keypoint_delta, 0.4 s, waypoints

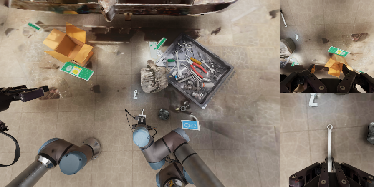R -6 778 -117, 0 100 1, 100 0 -7, 12. L -425 388 88, 4 87 49, -100 2 4, 87. Camera 814, -2 99 16, 100 2 0

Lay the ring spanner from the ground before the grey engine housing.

R499504498511500496488500499
